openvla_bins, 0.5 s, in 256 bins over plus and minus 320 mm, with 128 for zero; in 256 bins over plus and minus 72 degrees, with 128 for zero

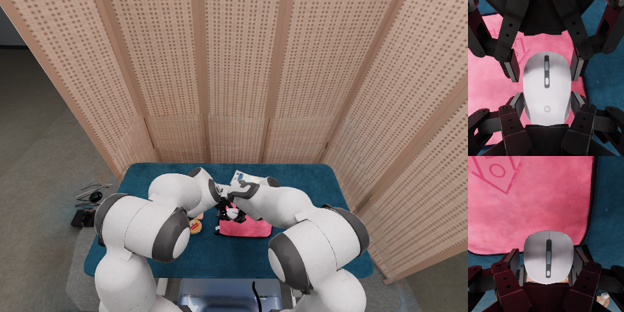R 16 292 1082, -44 55 71, -17 72 -67, 65. L -24 290 1088, 44 67 59, -18 71 -68, 57. Camera 1098, 2 -68 -73

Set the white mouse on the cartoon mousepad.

140 128 126 129 127 126 254 116 125 132 128 128 128 52
